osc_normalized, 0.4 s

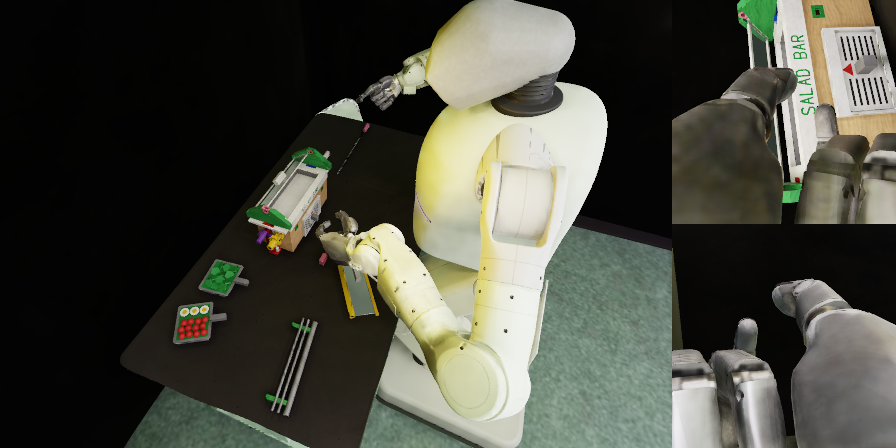R 443 -420 216, 36 92 14, -51 7 86, 24, tips -31 -80 198, -27 -108 198, -15 -76 100, 4 -80 92, 22 -87 79. L 365 104 151, 35 -91 -23, 59 40 -70, 26, tips -33 87 194, -32 119 193, -12 79 98, 5 80 91, 24 86 80. Camera 148 690 863, 22 -61 -76, -94 -34 0

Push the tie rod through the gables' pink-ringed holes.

[0.000, 0.000, 0.000, 0.000, 0.000, 0.000, 0.45, 0.000, 0.000, 0.000, 0.000, 0.000, 0.000, 0.000, 0.000, 0.000, 0.000, 0.000, 0.000, 0.000, 0.000, 0.000, -0.096, 0.060, -0.120, 0.278, -0.269, -0.023, 0.41, 0.000, 0.000, 0.000, 0.000, 0.000, 0.000, 0.000, 0.000, 0.000, 0.000, 0.000, 0.000, 0.000, 0.000, 0.000]
